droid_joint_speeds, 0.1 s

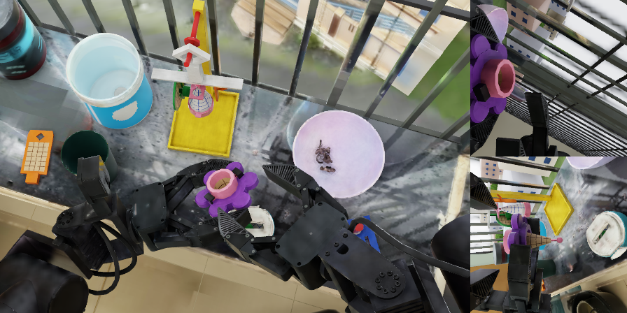R joints -12 -46 41 -153 105 -47 59, 321 -11 223, 70 46 -55, -53 85 3, 77. L joints -28 45 -71 -87 71 -15 -53, 336 -18 165, 5 -99 13, -87 2 49, 86. Camera 174 34 891, 28 -6 -96, -21 -98 0

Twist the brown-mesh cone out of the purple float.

[0.00, 0.00, 0.00, 0.00, 0.00, 0.00, 0.00, 0.25, -0.01, -0.05, 0.00, 0.06, 0.01, 0.00, -0.05, 0.57]
